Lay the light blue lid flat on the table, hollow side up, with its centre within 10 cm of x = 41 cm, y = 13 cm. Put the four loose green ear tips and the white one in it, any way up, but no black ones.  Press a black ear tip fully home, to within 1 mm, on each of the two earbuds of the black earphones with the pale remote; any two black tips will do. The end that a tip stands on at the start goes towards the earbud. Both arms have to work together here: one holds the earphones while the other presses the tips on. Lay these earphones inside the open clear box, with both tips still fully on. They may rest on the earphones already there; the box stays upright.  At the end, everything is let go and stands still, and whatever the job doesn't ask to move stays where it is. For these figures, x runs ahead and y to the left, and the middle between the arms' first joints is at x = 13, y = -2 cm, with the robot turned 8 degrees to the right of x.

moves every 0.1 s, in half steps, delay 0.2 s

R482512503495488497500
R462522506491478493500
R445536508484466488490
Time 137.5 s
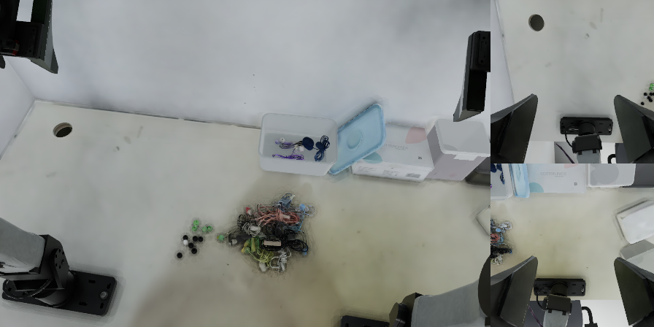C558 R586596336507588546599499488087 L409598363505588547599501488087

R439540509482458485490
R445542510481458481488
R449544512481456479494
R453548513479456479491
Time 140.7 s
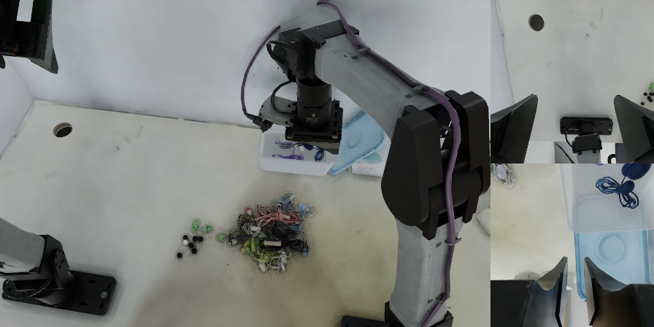C558 R541646355517599500516497599018 L409598363505588547599501488087

R520510487490498489500
R520510487490498489500
R520510487490498489500
R518510487491498491500
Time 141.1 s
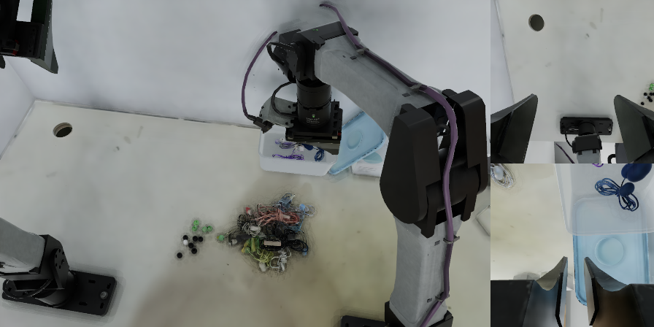C558 R541646356518598500516498599018 L409598363505588547599501488087

R514506488491498493500
R510500488493500495500
R506498489493500497500
R504496489
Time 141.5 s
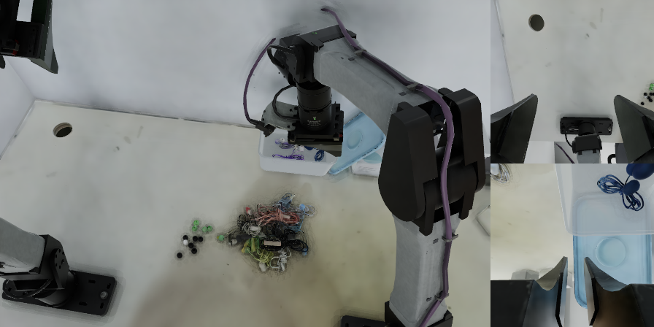C558 R543648355521598498515499599018 L409598363505588547599501488087

R503496492
R501498496
hold
hold
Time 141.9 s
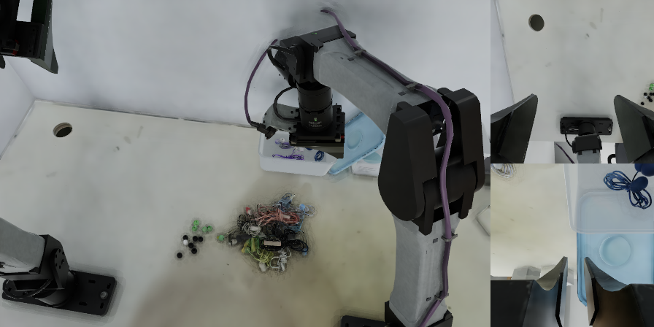C558 R544648354522597495515501599018 L409598363505588547599501488087

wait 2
R507506503
R514512502503498504500
R519518503
R511514504505496503500
R502504516511496506500
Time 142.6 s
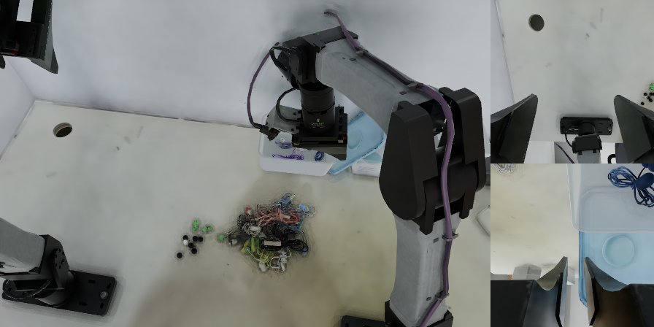C558 R546649353523597492515504599018 L409598363505588547599501488087

R499502518513496508500
R502504516513496508500
R505502518513496508500
R505498518514496510500
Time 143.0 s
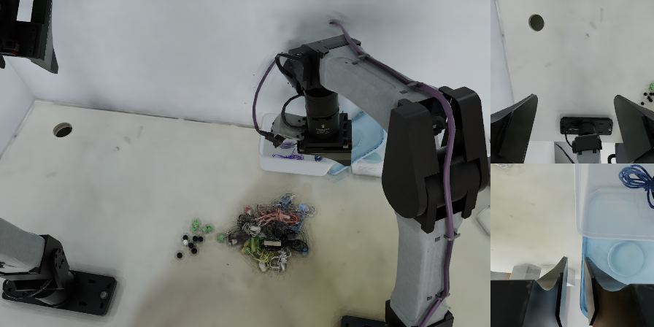C558 R549653352523597490514507599018 L409598363505588547599501488087

R499490518516498510500
R494486517516498510500
R490482516516498510500
R488482516516498510500
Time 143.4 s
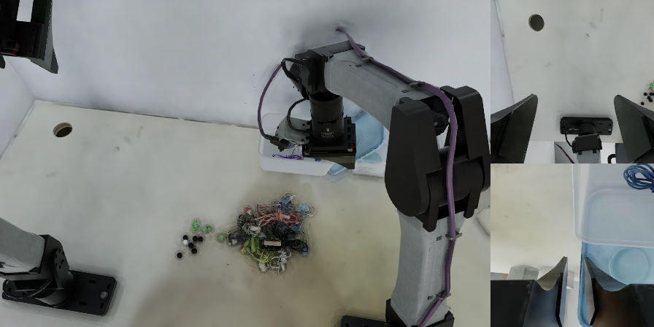C558 R551655352523597489513508599018 L409598363505588547599501488087

R488480514515500508500
R488480514515500508500
R490482512513500508500
R491488507509500507500
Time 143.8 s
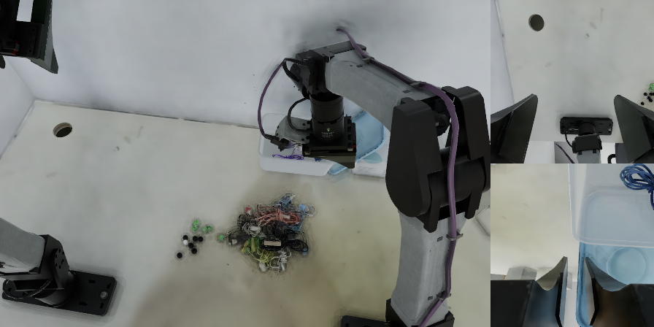C558 R551654353522597491512506599018 L409598363505588547599501488087

R492498503
R496504501
R498504500
hold
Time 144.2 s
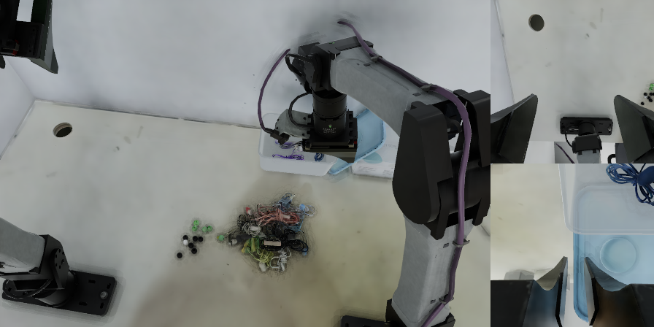C558 R550652354520598497512501599018 L409598363505588547599501488087

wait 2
R502508500
R506512499
R506512499
R506508499
R506504501
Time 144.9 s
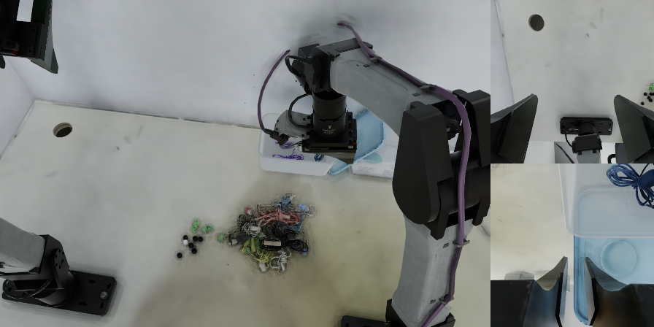C558 R550653354520598496512501599018 L409598363505588547599501488087

R508506501
R512506498
R508504499
R506500499
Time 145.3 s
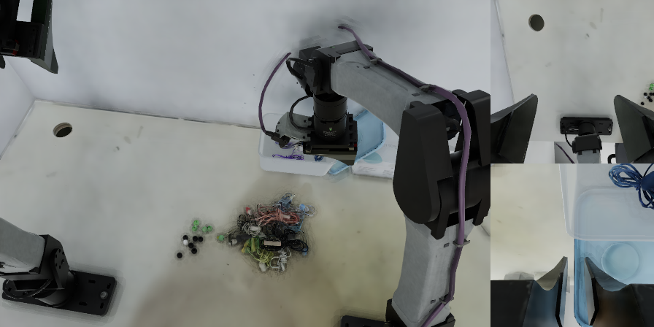C558 R551654354520598496512502599018 L409598363505588547599501488087

R502498502502500500495
R502496502502500500495
R504496499502500500493
R504496499
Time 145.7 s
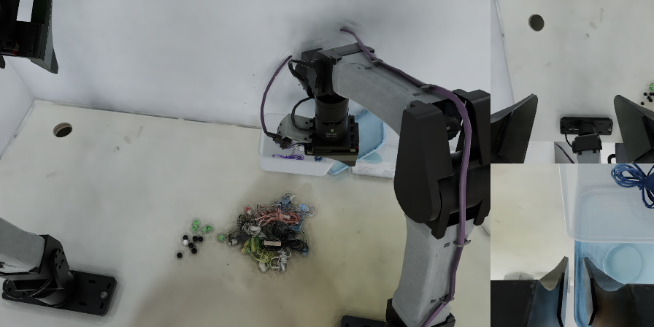C558 R551655354520598496512502599014 L409598363505588547599501488087

R504496499502500500495
R502494502
R502496502502500500494
hold
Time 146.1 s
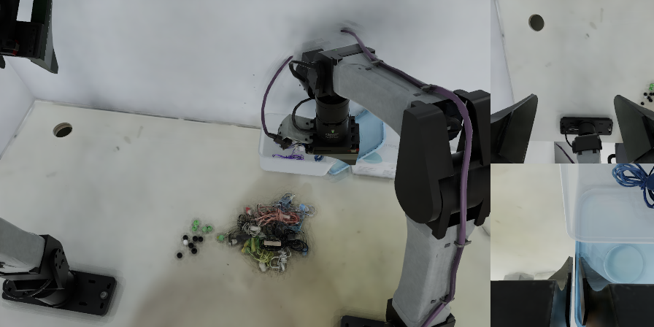C558 R552655354520598496512502599005 L409598363505588547599501488087

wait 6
R506486497
R510472497
R513456494
R515444490
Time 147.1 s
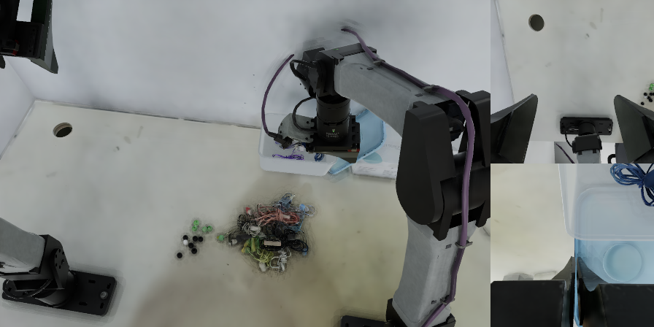C558 R552654354519598497512501599002 L409598363505588547599501488087

R520418483506500497499
R525398480512500496499
R529388476514498496499
R533390477513498494499
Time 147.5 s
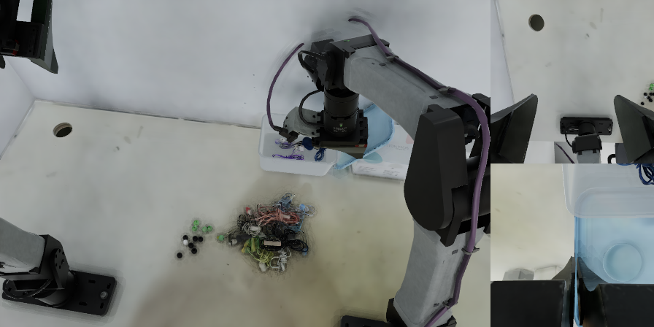C558 R554648353518598499513499599002 L409598363505588547599501488087

R526426484507498493499
R519460489501498492499
R513482494497498490499
R510488499497500492499
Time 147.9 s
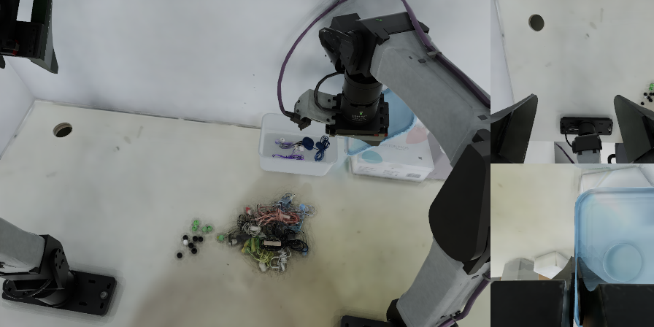C558 R557634350517598508513490599002 L409598363505588547599501488087

R508488499497500492499
R508490501499500492499
R506492501499500494499
hold
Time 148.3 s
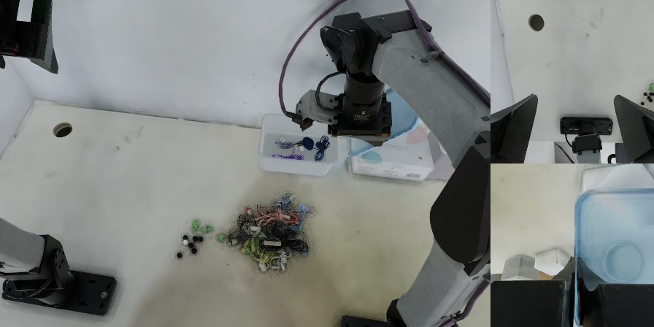C558 R558632350519598507513490599002 L409598363505588547599501488087

hold
R498504502
R498506502
R498506502
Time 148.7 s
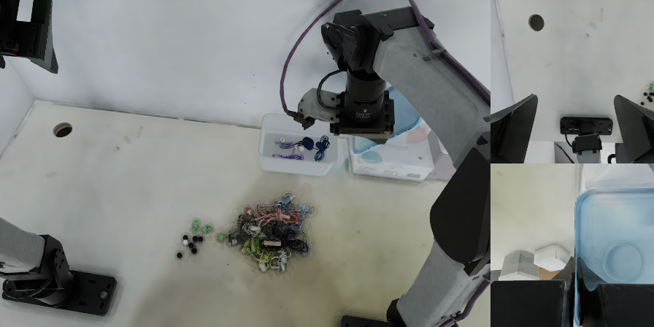C558 R559631350520598507513490599002 L409598363505588547599501488087

R498506502
R496506503
R498504500
hold
hold
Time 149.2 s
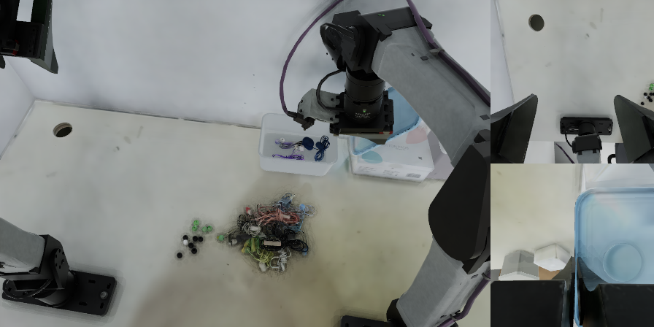C558 R559632350521598506512491599002 L409598363505588547599501488087

hold
R475502498501500510499
R453502497501498518499
R426502493502498530499
R402502490504498540499
R400502491504500542499
R396498493507502546499
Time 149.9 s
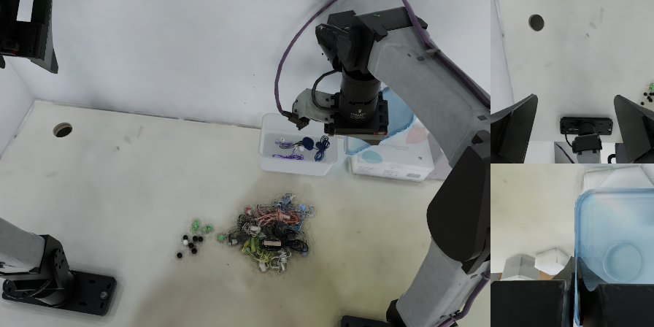C558 R554632349516599506511492599002 L409598363505588547599501488087

R391496498509504549499
R395492499511504547499
R389490498511502549499
R386488495512502551499
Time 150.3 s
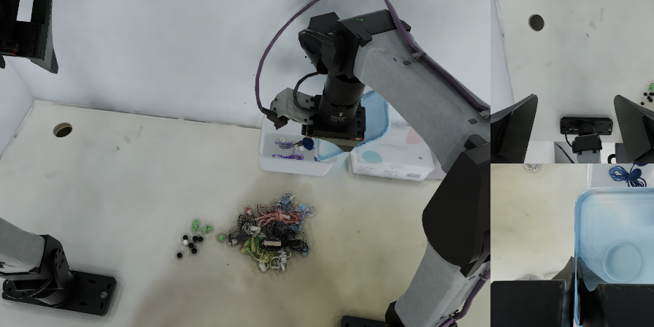C558 R542634347500600505512495599002 L409598363505588547599501488087

R392486494512502551499
R390488492510502553499
R388490492510502553499
R392490494510502551499
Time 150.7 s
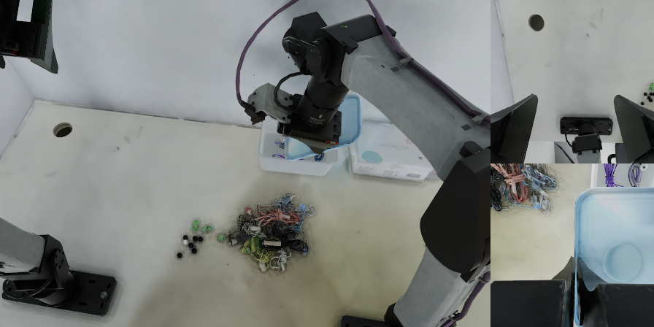C558 R528635346483598506513496599001 L409598363505588547599501488087

R388494494510500551499
R384492497510500551499
R385490499511500549499
R383492499511500545499
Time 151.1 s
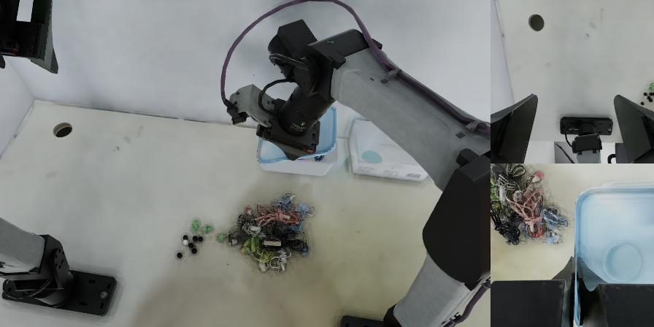C558 R516638344468594507515498599001 L409598363505588547599501488087

R381494499510500541499
R379498500510500539499
R405496502509500533499
R408510503505500532499
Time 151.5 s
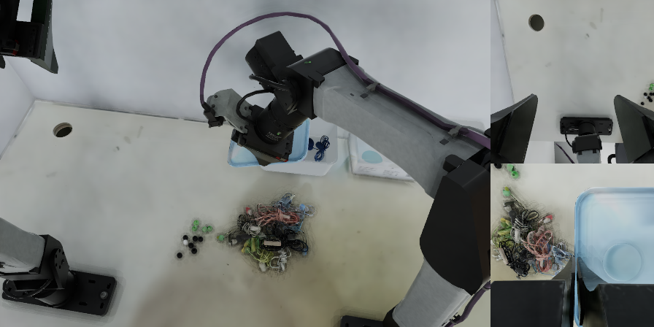C558 R503640343456589509515497599001 L409598363505588547599501488087

R406520504502502530499
R391532502502500530499
R407526500502498526499
R407522500502498528499
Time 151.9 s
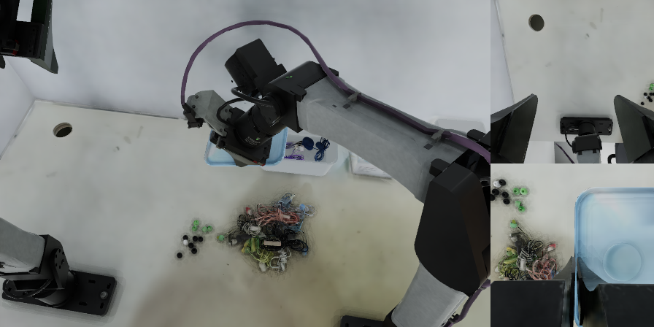C558 R490642343448585512516496599001 L409598363505588547599501488087

R403520502504498530499
R391526500505498532499
R409522497502496528499
R409522499502498528499
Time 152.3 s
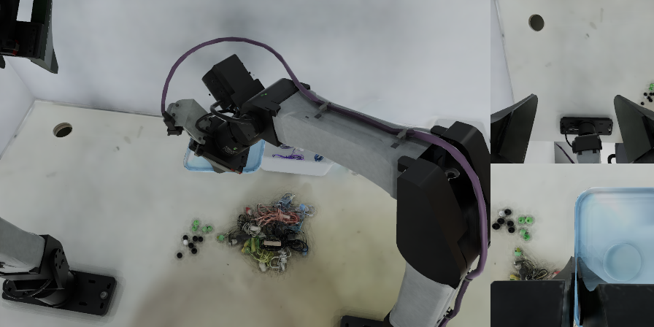C558 R481646342444582513517496599001 L409598363505588547599501488087

R405520502502498530499
R391524500505498532499
R396536495505496532499
R409536497504496530499
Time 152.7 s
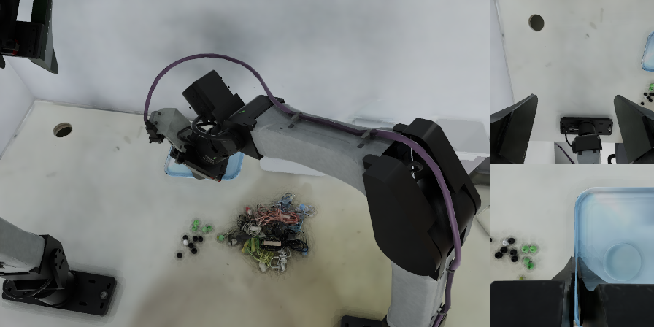C558 R471652342439578513517497599001 L409598363505588547599501488087

R430524504506498527499
R448522506503498524499
R458522502505498519499
R464522499505496518499
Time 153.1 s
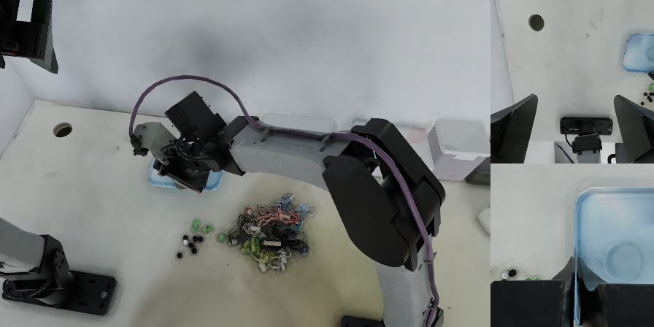C558 R461661341435574513517498599001 L409598363505588547599501488087

R467522497502496516499
R471518496502496516499
R473514496502496516499
R475514496504496516499
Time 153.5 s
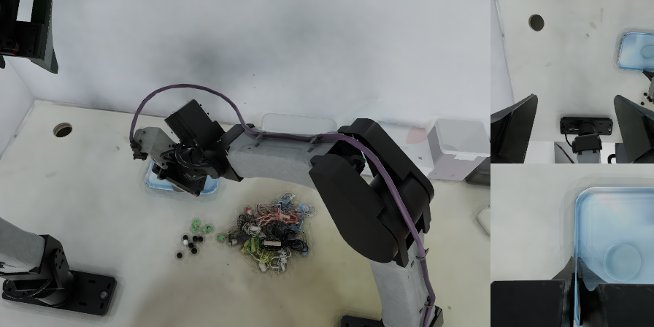C558 R460665342434574513518498598001 L409598363505588547599501488087

R475510496504496516499
R475510496502494514499
R475512496502494514499
R475508496502494514499
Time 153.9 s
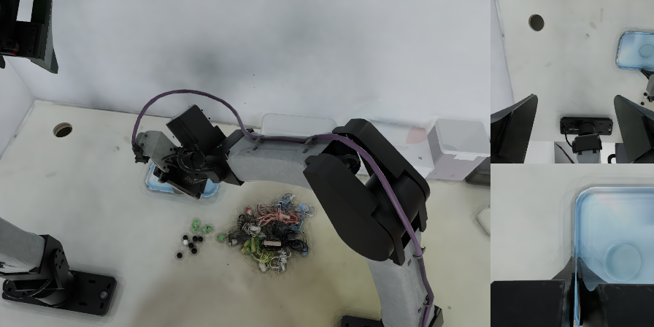C558 R460667342433573514518498598001 L409598363505588547599501488087

R477506493502494512499
R480506491502494512499
R480504491500496512499
R480504491500496512499
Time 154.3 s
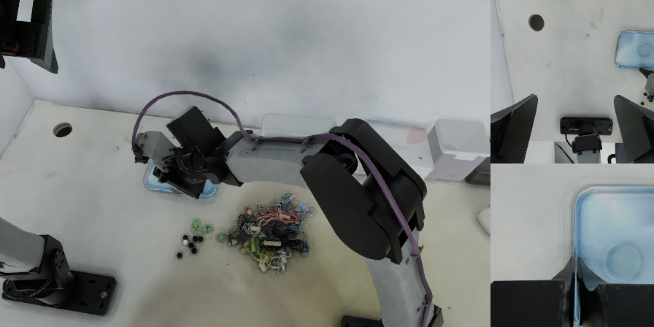C558 R459668342432572514518497598001 L409598363505588547599501488087

R480504491499494510499
R482504490501494510499
R485502492501496508499
R489498494501496506500
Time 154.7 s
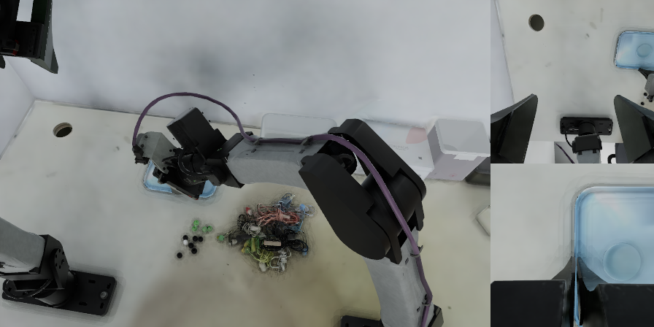C558 R458668342431571514517497598001 L409598363505588547599501488087

R493496497
R496496501
R499496504
R499496504
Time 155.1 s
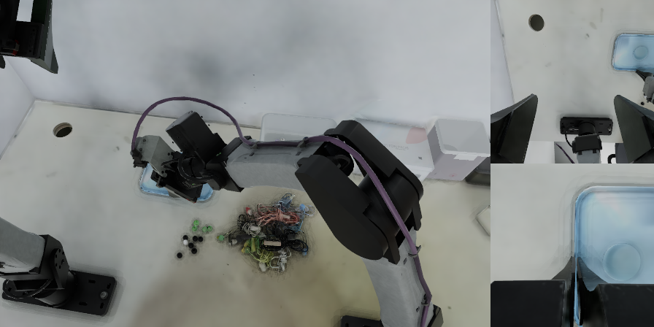C558 R457669341429569512515498599001 L409598363505588547599501488087

R501496506
R501496504
R501496504
R501496504
R501496504
R501496504
R501496504
R501496504500502500520
R501496504500502500520
R501496504500502500515
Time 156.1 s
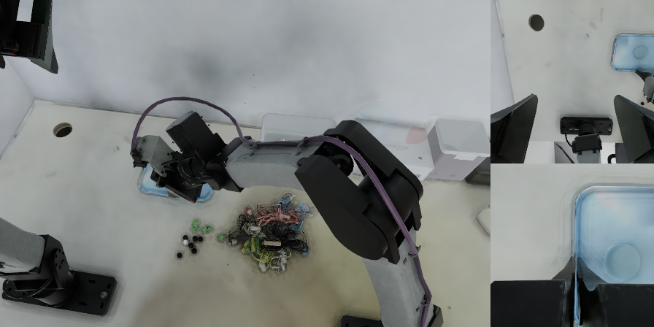C558 R457669341429569512515498599005 L409598363505588547599501488087

R500496502
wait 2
R499474504505502503500
R495450507507500509500
R495430505510500513500
R495412505514500516500
R496412499510508513500
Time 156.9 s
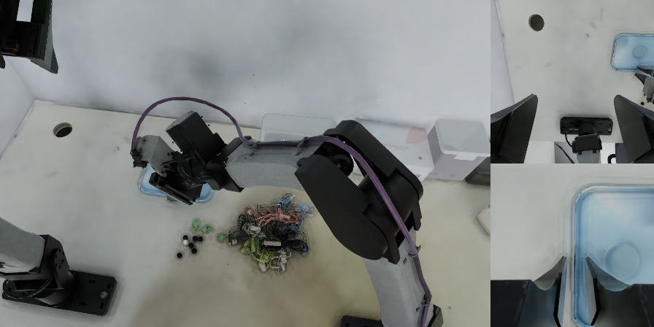C558 R457668341428569512515498599020 L409598363505588547599501488087

R501426494505514507500
R506450489493526497500
R512468482486534488500
R519476475479542481500
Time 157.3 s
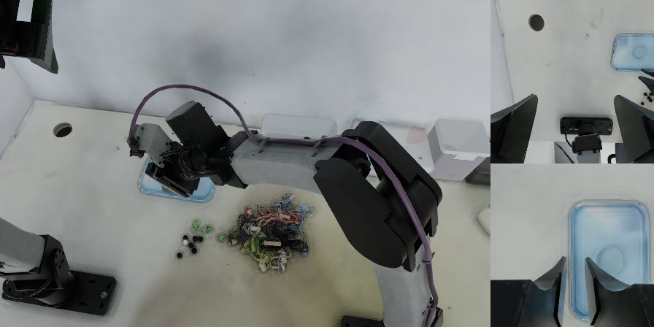C558 R456659341425565517519496598020 L409598363505588547599501488087

R519468477479546481500
R521464479479548481500
R527468478479548481500
R531470477477550479500
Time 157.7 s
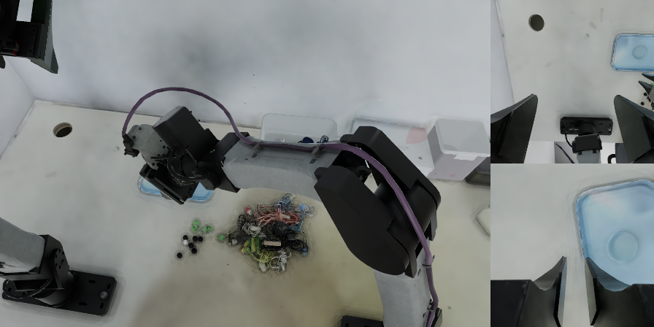C558 R457660338435573521535504594020 L409598363505588547599501488087

R533474475476550477500
R532476473476550477500
R534484471476548475500
R537496466474548472500
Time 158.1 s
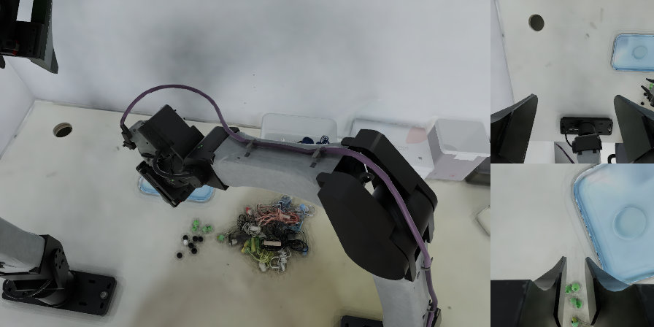C558 R458657335446580526555510583020 L409598363505588547599501488087

R539506466471548470500
R541516464471548468495
R547524461468548464495
R548524459468548464500
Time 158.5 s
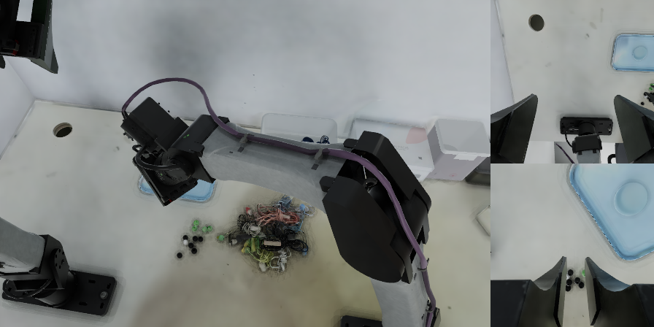C558 R459653331459587526574515565019 L409598363505588547599501488087

R548520459470548464500
R550516458470548464500
R550516456470548464500
R548514459470544464500
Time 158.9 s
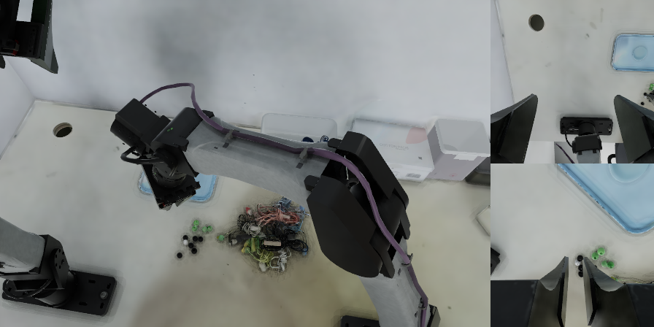C558 R461655328471593521586516548016 L409598363505588547599501488087

R548514459473538466500
R549512460475534467500
R549512460477530469500
R545510461477530469500
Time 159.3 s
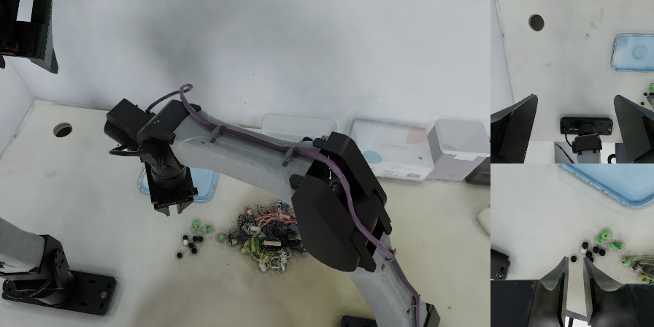C558 R464655325484598514596512526016 L409598363505588547599501488087

R543508461478528471500
R539508464480522473500
R537506466482514476500
R534506473487506482500
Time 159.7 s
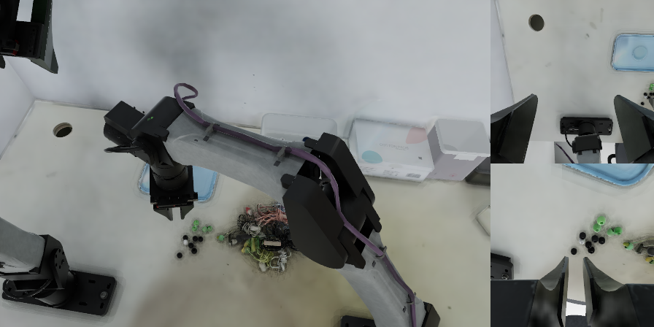C558 R465656323492599509599506512016 L409598363505588547599501488087

R531506475489502483500
R529506478489500483500
R529506478489500483500
R527504478490500485500
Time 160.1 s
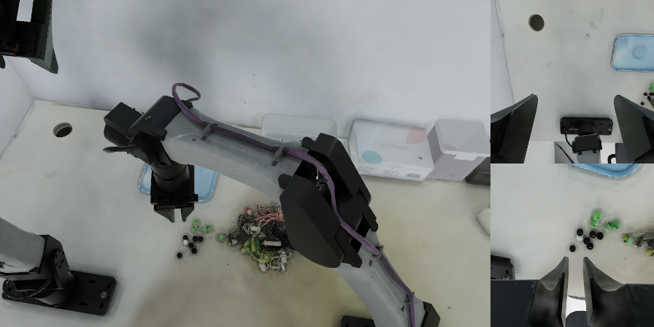C558 R466656322495600507600505509016 L409598363505588547599501488087

R522502483492500489500
R514500488495500493500
R507500493
R501500496
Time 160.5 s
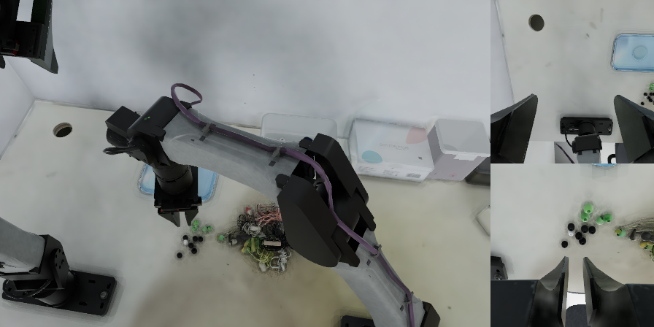C558 R469657320500600504600500508016 L409598363505588547599501488087

hold
hold
hold
hold
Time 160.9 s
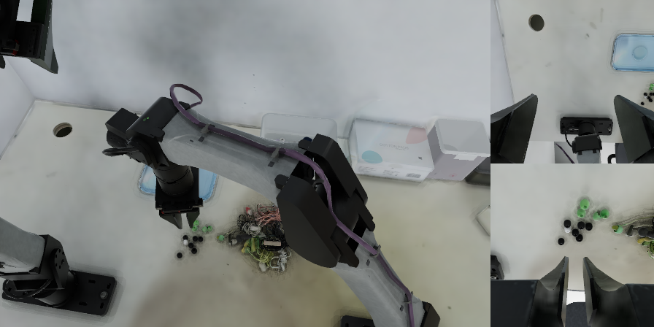C558 R470657319502600502600498508016 L409598363505588547599501488087

R494514503
R490526503
R486538504
R484542504
R482540505
R484536504
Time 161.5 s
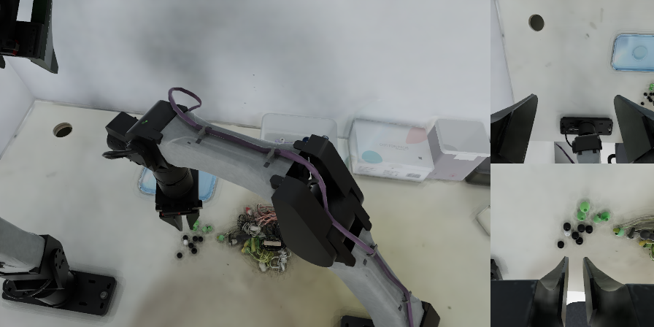C558 R469660319503600502600497508016 L409598363505588547599501488087

R490534503
R492536501
R496536501
R494536503
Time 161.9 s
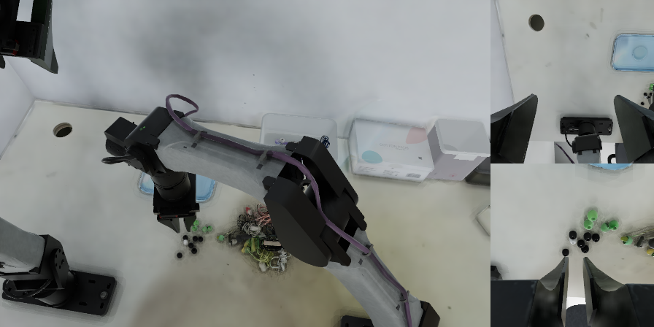C558 R468663319502600502600498508016 L409598363505588547599501488087

R494532503
R494526503
R496522503
R498518500
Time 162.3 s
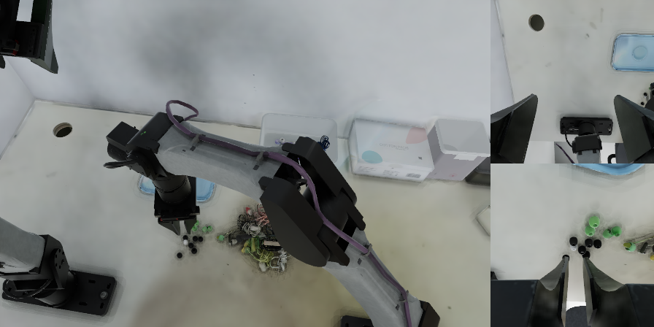C558 R468665319502600502600498508016 L409598363505588547599501488087

R498518500
R500518500
R498512500
R496506503
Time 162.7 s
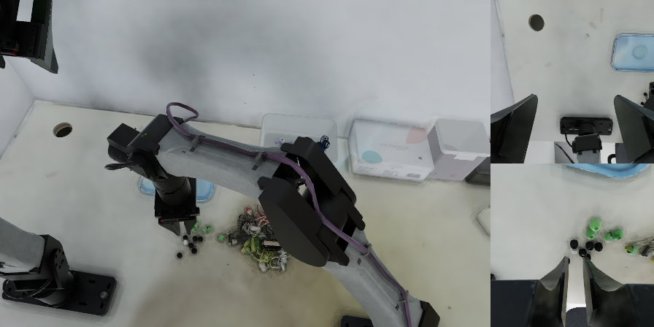C558 R468667319502600502600498508016 L409598363505588547599501488087

R496502503
hold
hold
hold
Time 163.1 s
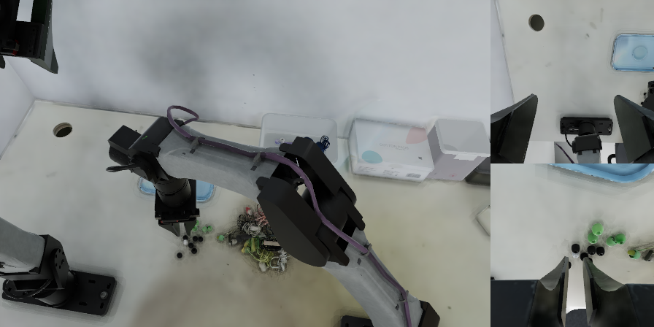C558 R467668320501600503600499508016 L409598363505588547599501488087

hold
R502506500
R504514499
R502518500
R500520502
R497516505
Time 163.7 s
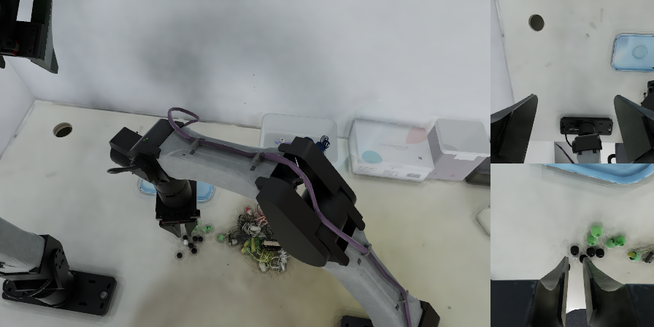C558 R468669319502600502600498508016 L409598363505588547599501488087

R496514503
R498512502
R498512502
R498512502
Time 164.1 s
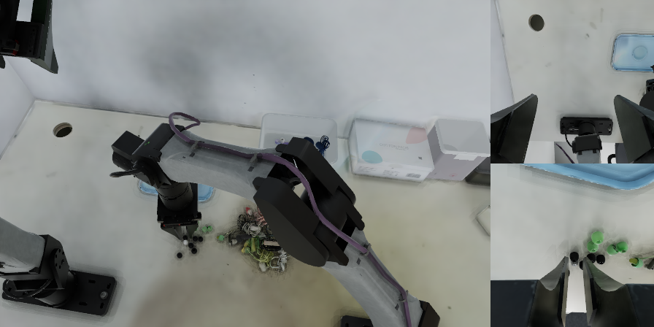C558 R468671319501600503600498508016 L409598363505588547599501488087

R498514502
R500510502
R500508502
R500504502
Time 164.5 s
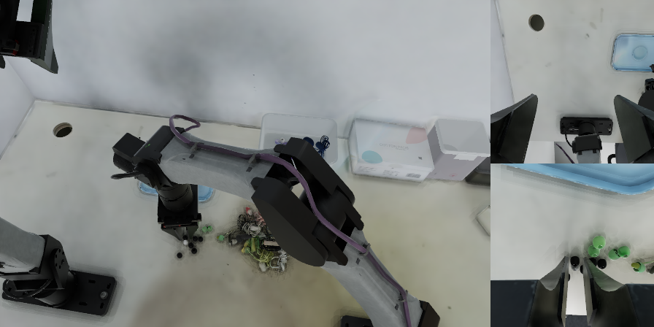C558 R467673319501600503600499508016 L409598363505588547599501488087

R500504502
R500504502
R500504502
R500504502
R500504502
R500504502
R500506502
R500504502
R500504502
R500504502
R500502502
hold
R500500502500500500484
R500500500500500500484
R500500500500500500494
